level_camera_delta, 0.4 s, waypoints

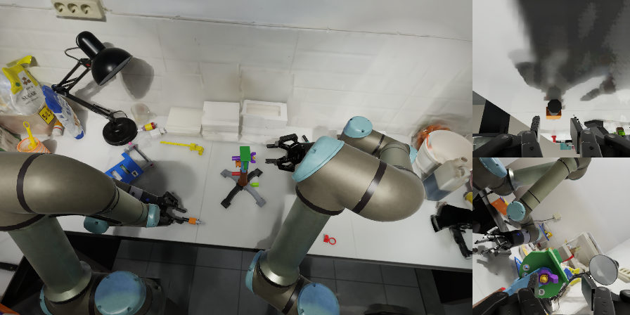R 130 800 556, -100 -1 -4, -1 -86 51, 53. L -192 1016 409, 84 52 -14, 17 -1 99, 38. Camera 1053, 1 83 56, 100 -2 0

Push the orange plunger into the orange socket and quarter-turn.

R500500500500500500499 L527522495499500500501
